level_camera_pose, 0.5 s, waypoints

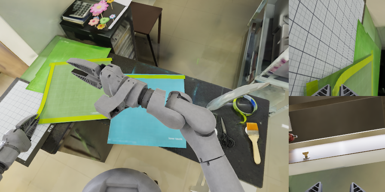R -236 396 304, -89 0 45, 8 -98 16, 35. L -526 673 239, -4 48 88, -1 -88 48, 11. Camera 707, -4 89 45, 100 5 0
R441599326411500545508402516035 L368668310496548588499412548011

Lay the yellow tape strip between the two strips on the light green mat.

R441599326411500545508402516037 L369658296496549587499413549012
